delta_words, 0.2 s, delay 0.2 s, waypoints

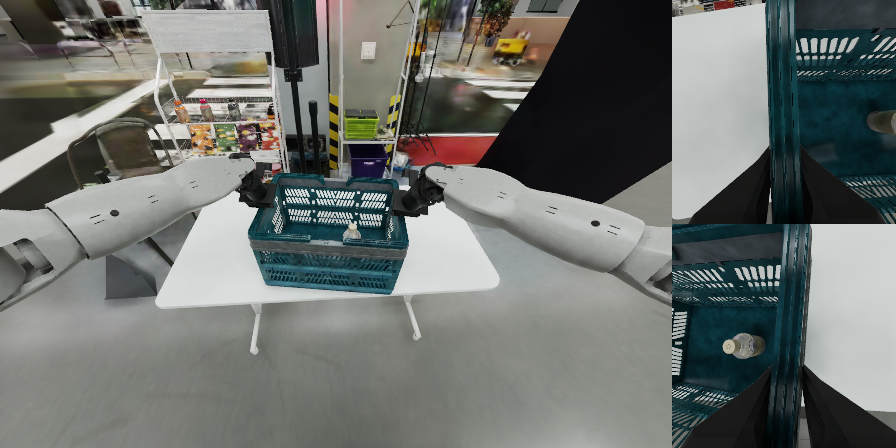R 196 495 564, -17 87 47, 98 19 0, 29. L -223 496 601, 6 90 44, 99 -1 -11, 23. Base. Camera 723, 0 70 72, 100 0 0

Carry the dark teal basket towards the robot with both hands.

R left 5 down 1 away 4 tipaway 1 ccw 1 tipleft 2 open 36 L left 8 down 2 away 8 tipaway 1 tipleft 1 open 39 B500500500
